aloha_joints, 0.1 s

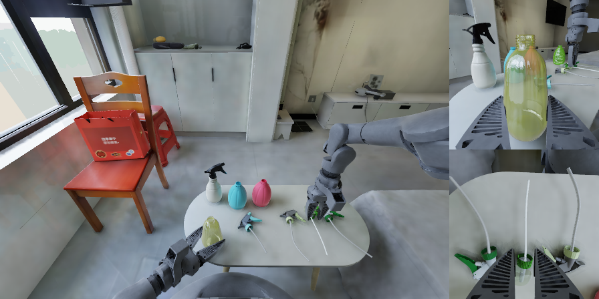R joints 35 -33 -131 -46 -54 61 4, 507 -355 39, -6 -1 -100, -4 100 0, 38. L joints 79 14 4 -87 -3 -20 -32, 421 73 47, 74 -62 -26, -64 -77 0, 85. Base. Camera 41 23 735, 81 1 -59, 0 -100 -1
[1.375, 0.248, 0.069, -1.522, -0.049, -0.350, -0.559, 0.71, 0.619, -0.579, -2.285, -0.795, -0.947, 1.064, 0.075, 0.32, 0.000, 0.000, 0.000]

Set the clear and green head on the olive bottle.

[1.375, 0.248, 0.069, -1.522, -0.049, -0.350, -0.559, 0.37, 0.651, -0.636, -2.255, -0.849, -0.775, 1.055, 0.258, 0.33, 0.000, 0.000, 0.000]
